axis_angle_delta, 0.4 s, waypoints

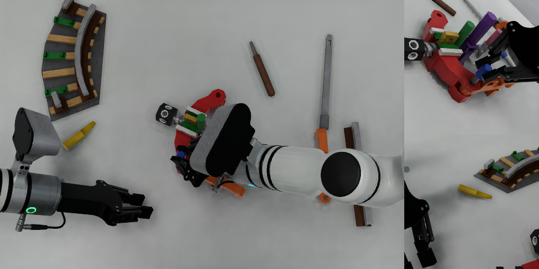R 345 46 73, 32 62 -72, 89 -45 0, 14. L 263 112 68, 3 -79 -61, -69 -46 56, 28. Camera 110 14 790, 35 0 -93, 0 -100 0

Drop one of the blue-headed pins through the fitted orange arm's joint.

right position: 0.0 0.0 -0.4; rotation: 0.73 0.41 -0.55 0.2; gripper: 0.0
left position: 0.0 0.0 0.0; gripper: 2.9
